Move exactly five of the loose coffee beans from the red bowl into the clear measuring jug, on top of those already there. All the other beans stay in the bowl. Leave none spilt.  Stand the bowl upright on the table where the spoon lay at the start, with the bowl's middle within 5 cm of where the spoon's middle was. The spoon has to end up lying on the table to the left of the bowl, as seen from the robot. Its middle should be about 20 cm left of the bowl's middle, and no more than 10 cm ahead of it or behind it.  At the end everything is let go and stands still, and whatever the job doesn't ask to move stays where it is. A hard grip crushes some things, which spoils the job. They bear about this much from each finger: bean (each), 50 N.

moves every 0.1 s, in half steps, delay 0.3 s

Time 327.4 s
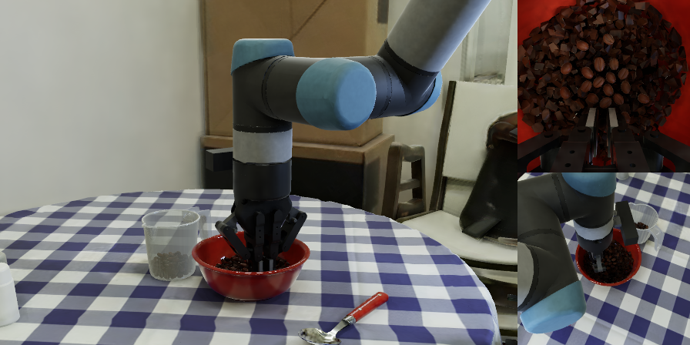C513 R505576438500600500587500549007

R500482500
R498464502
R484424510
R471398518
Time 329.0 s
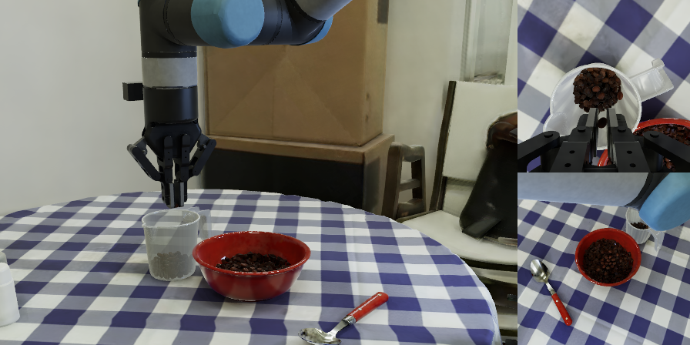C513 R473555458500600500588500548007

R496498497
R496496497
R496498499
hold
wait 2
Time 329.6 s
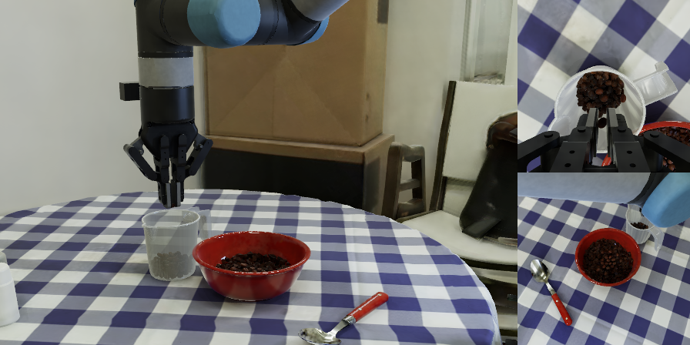C513 R472555458500600500587500549007

hold
R498514502
R496530501
R496558501
R498576502
R500570500
R500550498
R502524498
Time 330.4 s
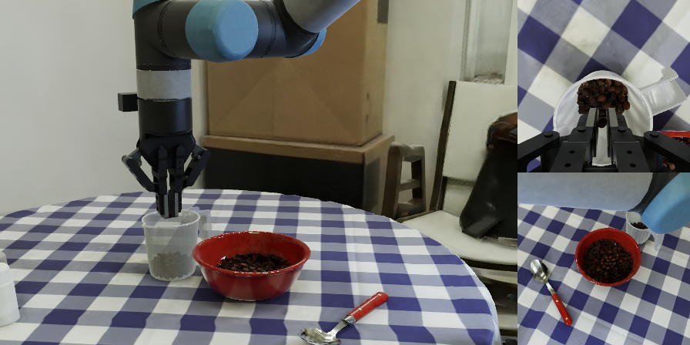C513 R471561459500600500587500549007

R502514498
R502506498
R502506498
R502504498
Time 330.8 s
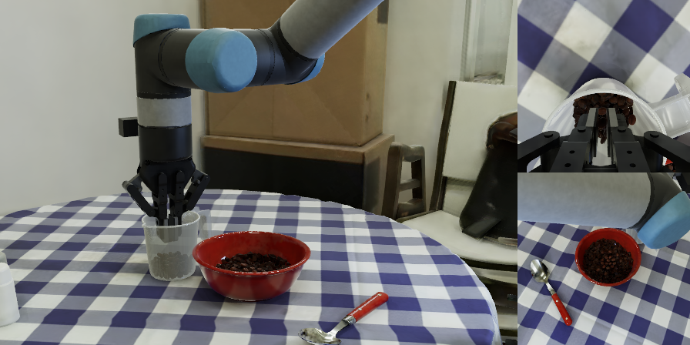C513 R470568459500600501587500549007

hold
hold
hold
hold
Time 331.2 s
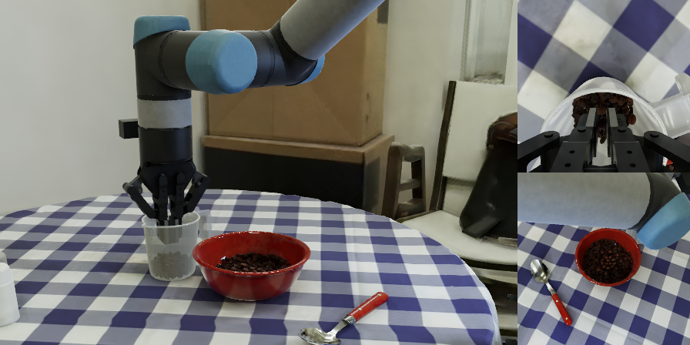C513 R471569459500600500587500549007

R500500502500500500514
R500500502500500500506
R500480500500500500506
R500462500
R504426501
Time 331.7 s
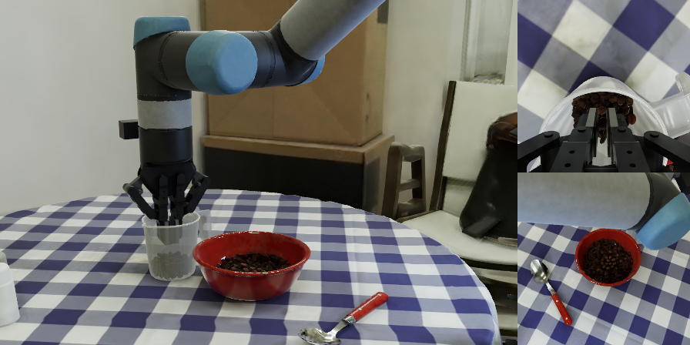C513 R471569458500600500587500549012

R504402503
R529410496
R552436491
R596480480
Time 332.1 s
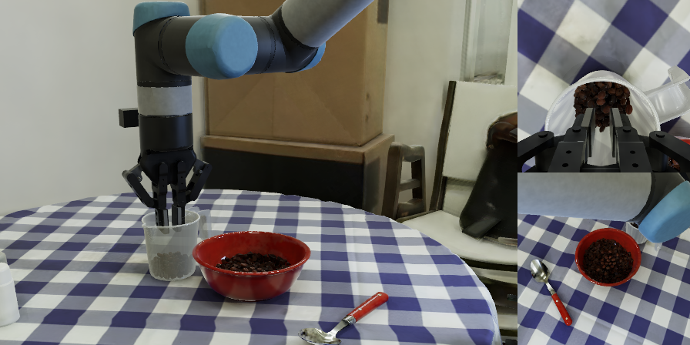C513 R471562458501600500587500549013

R619506473
R615536474
R592546481
R550544491
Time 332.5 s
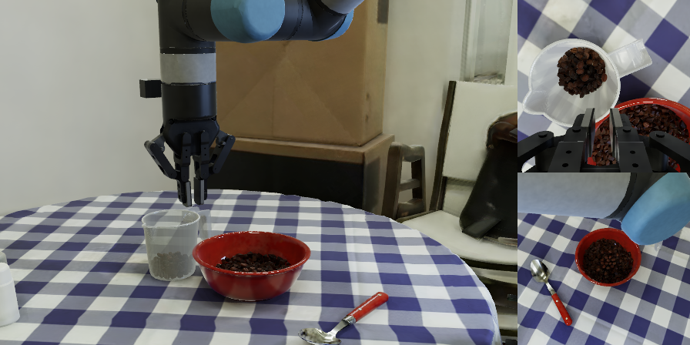C513 R483554455501600500587500549013

R525532498
R504514503
R502504502
hold
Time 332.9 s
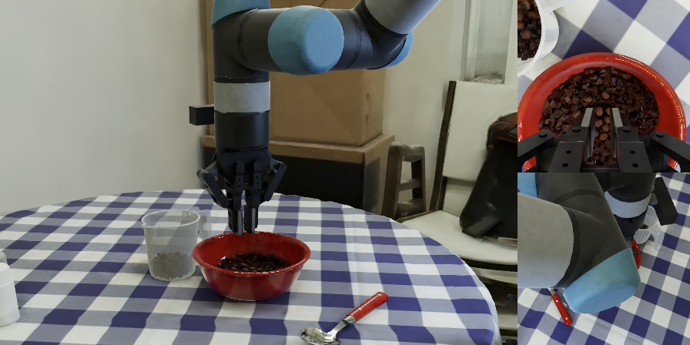C513 R498563451500600500587500549013

R502496502
R502496502
R502496502
R500496502
R500496502
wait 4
R497516504498492500500
R497534508498484500500
R497554508500484500500
R497562506500490500500
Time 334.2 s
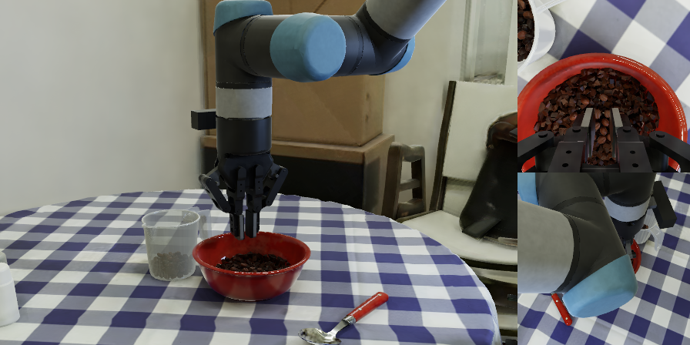C513 R499564451500600500587500549013

R500552502
R500540498
R500520498
R501514496
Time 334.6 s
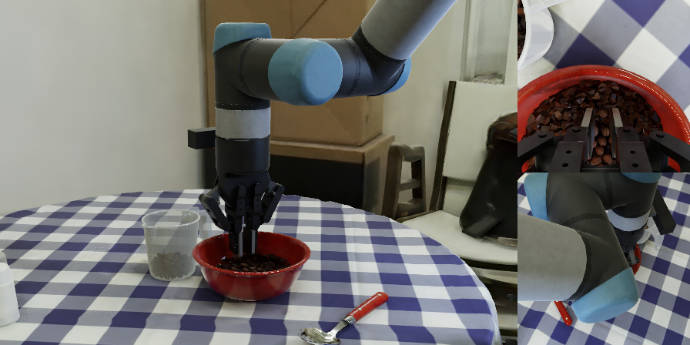C513 R498572453500600500583500556013

R503508496
R501508496
R501508496
R501508496
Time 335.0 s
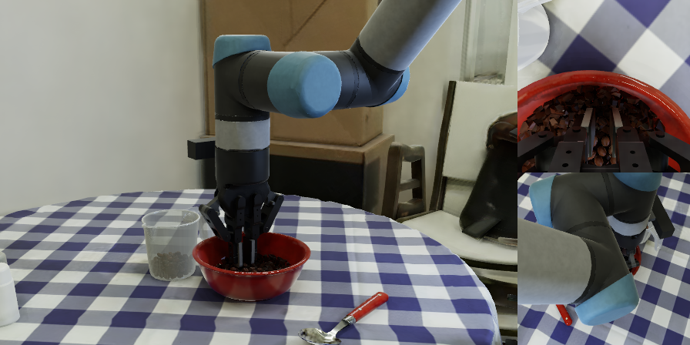C513 R498575453500600500583500556013

R501506496
R500504498
R500504498
hold
R500502498500500500487
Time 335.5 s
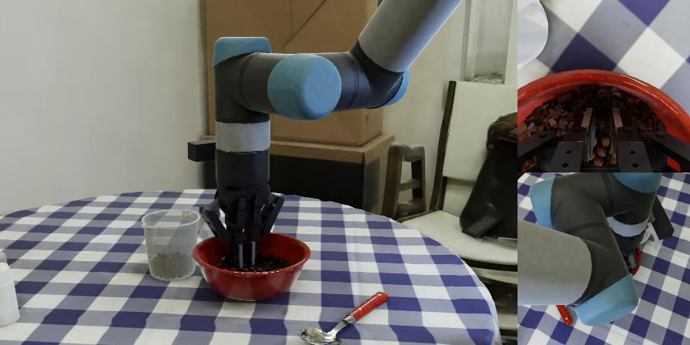C513 R498576453500600500583500556013

R500502498500500500487
R500502500500500500488
R500500500500500500493
R500500500500500500493
R500500500500500500493
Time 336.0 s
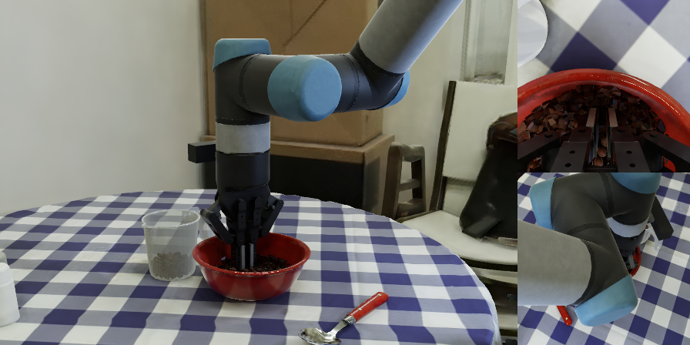C513 R498576452500600500583500556007

R498482500
R498462500
R481422505
R466392509
R429392518
R404410522
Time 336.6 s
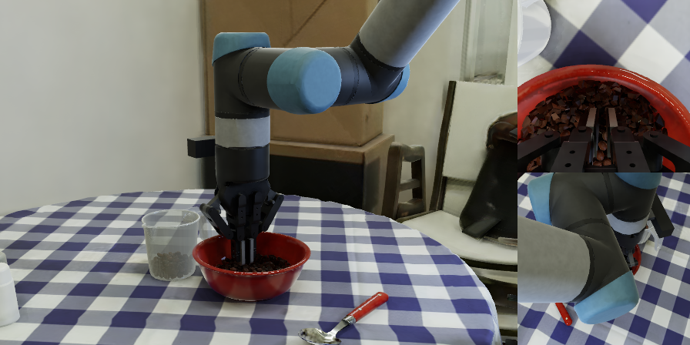C513 R498573452501600499583500556007

R389448526
R396474523
R425494517
R448498513
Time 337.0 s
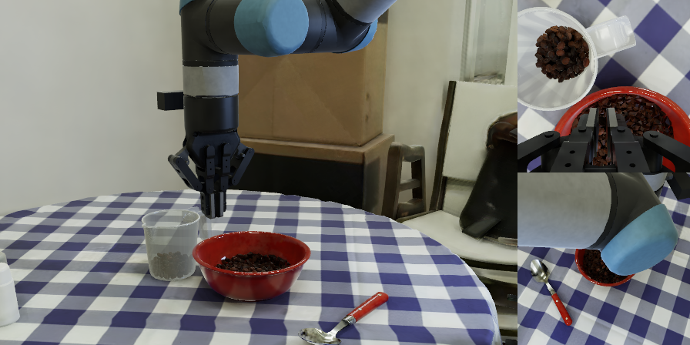C513 R485556455500600499583500556007

R477498505
R490498503
hold
hold
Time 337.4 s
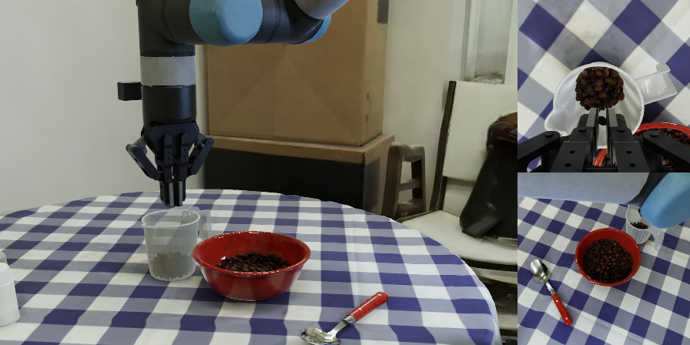C513 R472555458500600499583500556007

hold
R500514500
R500530500
R500558498
R500576498
R503570496
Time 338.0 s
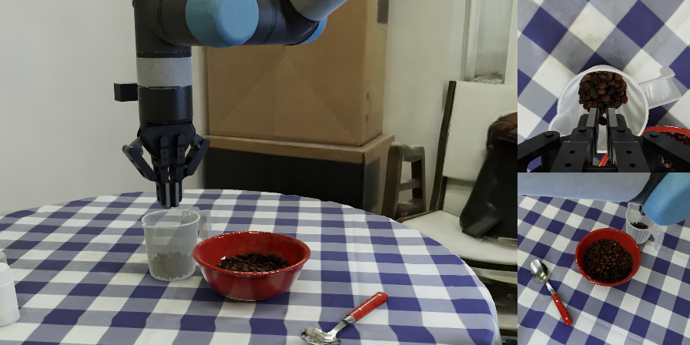C513 R471556458500600500583500556007

R502550498
R502524498
R500514498
R502506498
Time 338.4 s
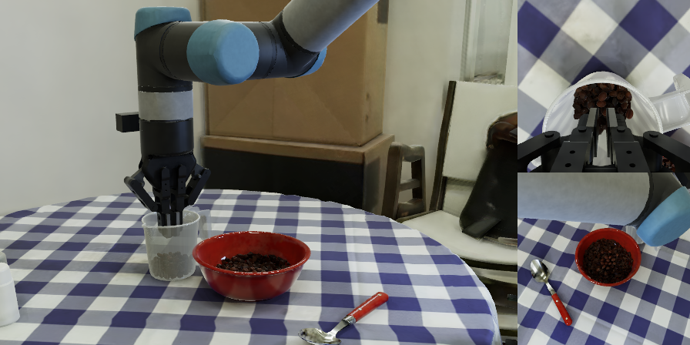C513 R471567458500600500583500556007

R502506498
hold
hold
hold
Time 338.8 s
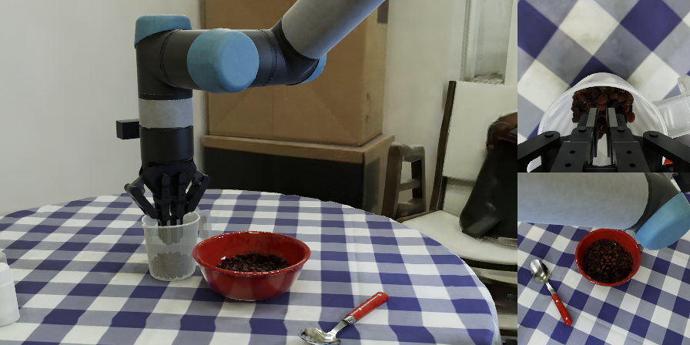C513 R471569458500600500583500556007

hold
R500500500500500500514
R500498500500500500506
R500482500500500500506
R500464500
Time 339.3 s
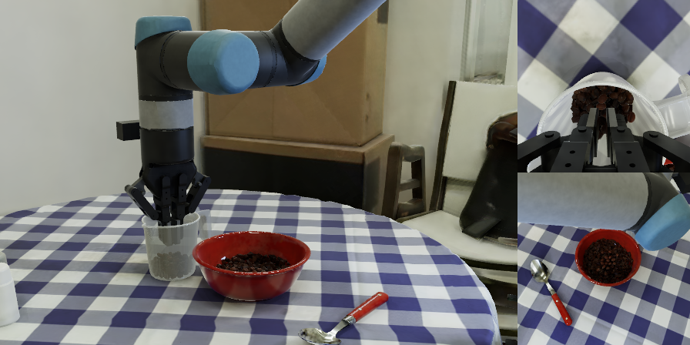C513 R471569458500600500583500556007

R502426498500504500500
R504400499502510500500
R524404487502526502500
R544428476502540502500
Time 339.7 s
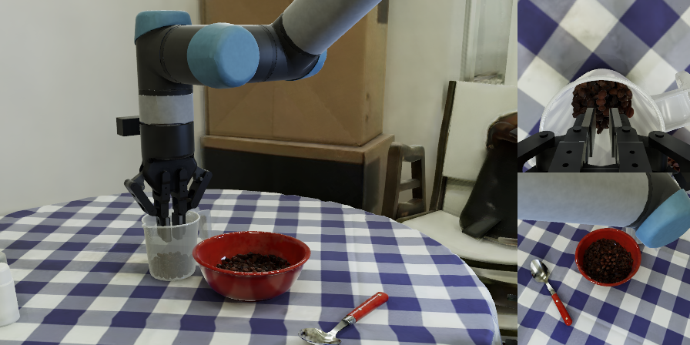C513 R472566457501600499583500556012

R582464453502556502513
R606484441502564500513
R626500429502572500511
R626500429502574500500
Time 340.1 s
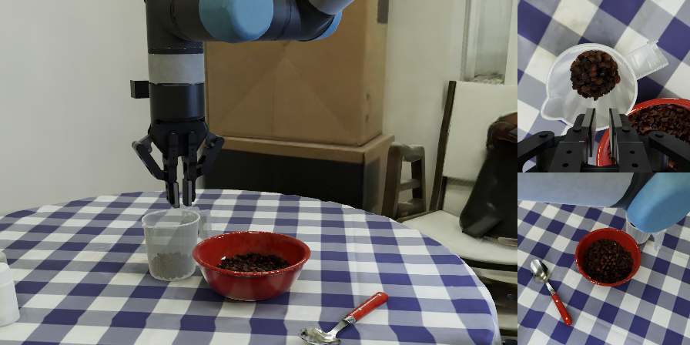C513 R478553453500600499592500540013

R628502428502576500500
R628502428502576500500
R626504429502572500500
R626506429502566500500
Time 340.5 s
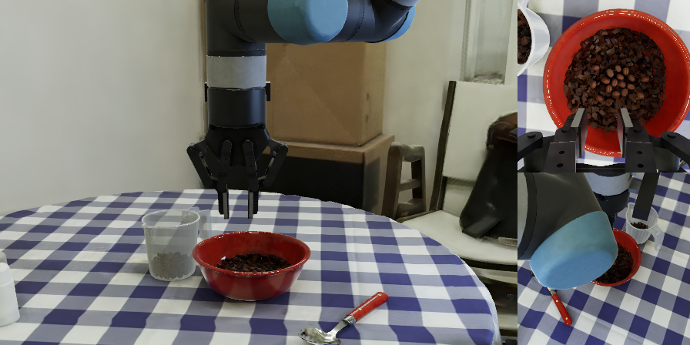C513 R500554440500600499600500496025

R608514441502556500500
R592518449502548500500
R557520472502530500500
R535518485502516500500
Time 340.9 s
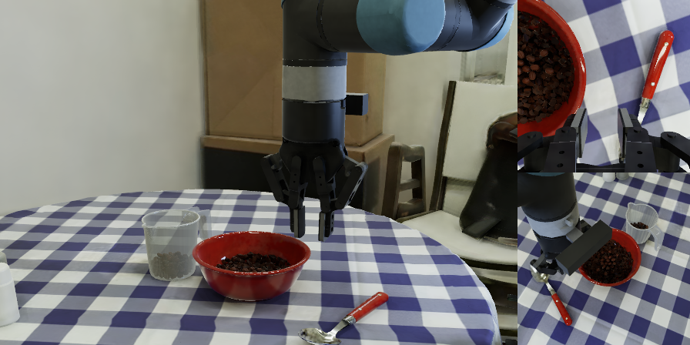C513 R523556426500600499589499454025

R510510499
R504504501
hold
hold
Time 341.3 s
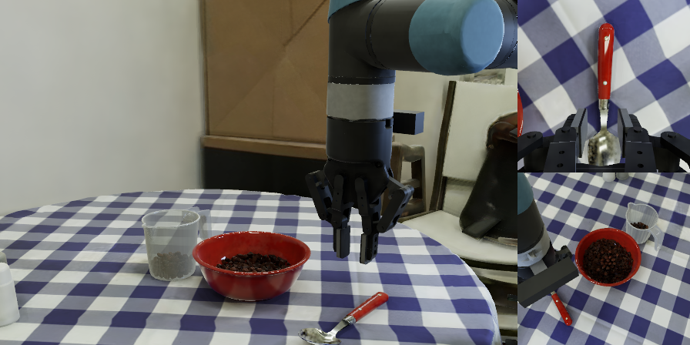C513 R533561420500600499579499439025

R502496502
R502496502
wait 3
R500514502
R498528500
R498560500
R498580498
R501582496
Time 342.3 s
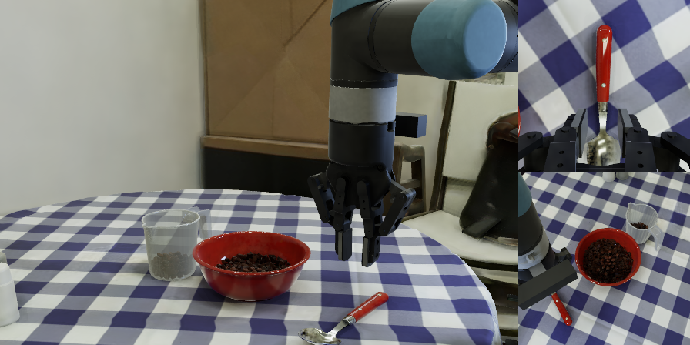C513 R533562421500600500579500438025

R501566496
R501542496
R501530496
R501516494
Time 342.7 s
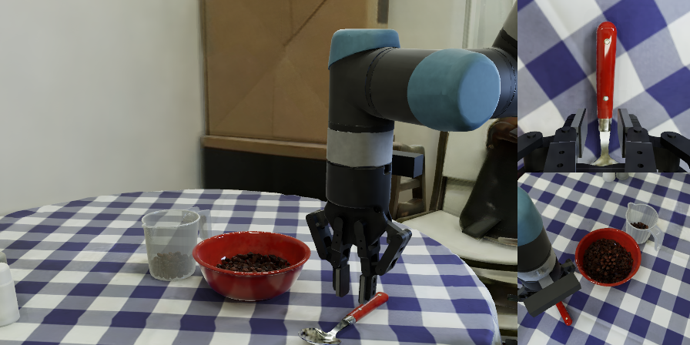C513 R533574421500600500578500438025

R501510496
R501504496
R501504496
R501504496
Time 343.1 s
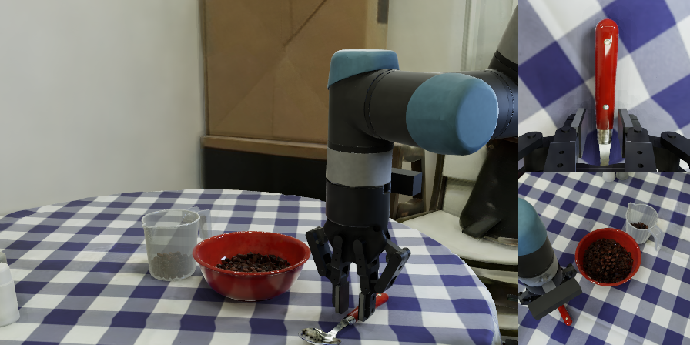C513 R533579421500600500578500438025

R501502496
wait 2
R500500498500502500475
R500500500500502500475
R500500500500502500477
R500500500500500500486
R500500500500500500486
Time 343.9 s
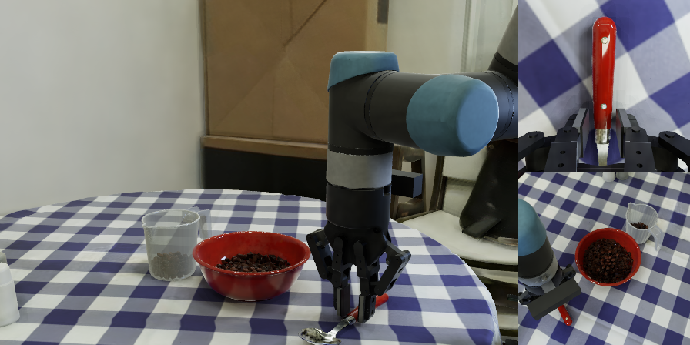C513 R533579420500600500578500438019

R500500500500500500486
R498486498
R499470496
R487454478
R477448462
R456462427502504502490
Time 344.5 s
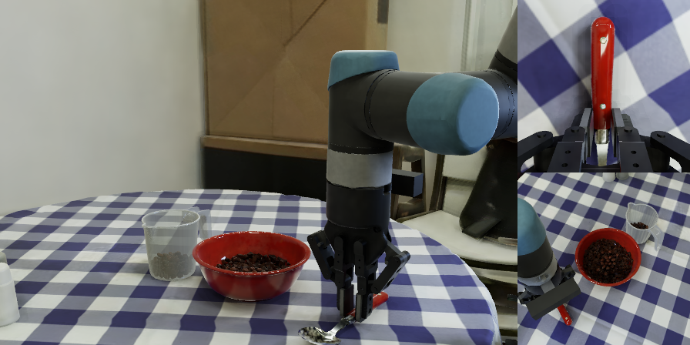C513 R533578420500600500578499437014

R447480403502508500490
R436494382500520500490
R434494381500530500490
R436496382500538502490
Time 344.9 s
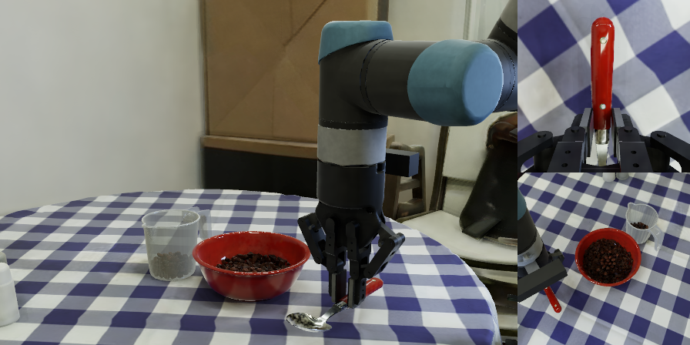C513 R528571411500600500577500436014

R438498388502540502490
R450514412500534502490
R459532431500526500490
R479538465500512500490
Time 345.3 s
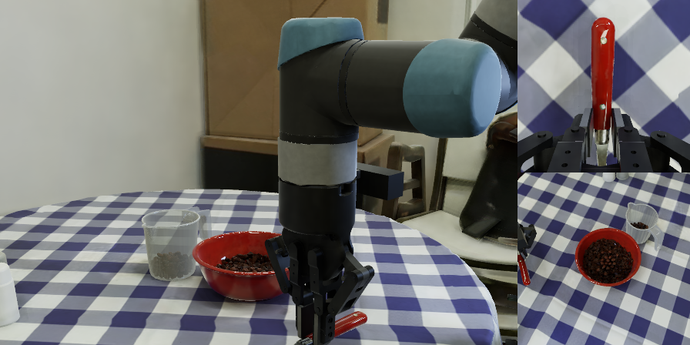C513 R517571389500600500564500423014

R486534482
R494524497
R496520497
R498510500
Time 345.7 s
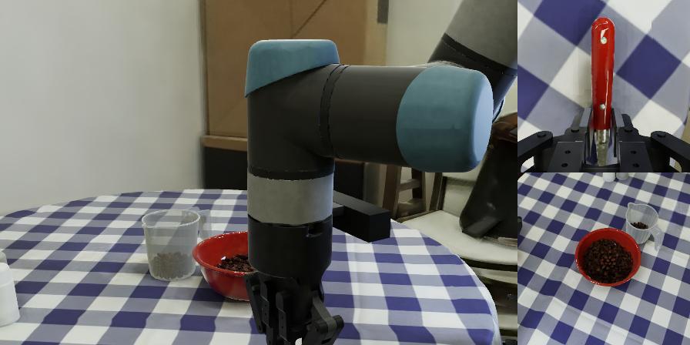C513 R511576377500600500552500415015

R500504500
hold
hold
hold
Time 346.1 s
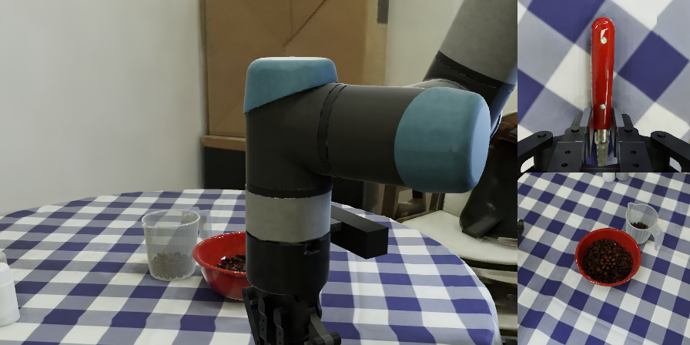C513 R510579377500600500552500415015

hold
R498498502500500500514
R498498502500500500511
R498484500500500500511
R500468500
R499436506502504502500
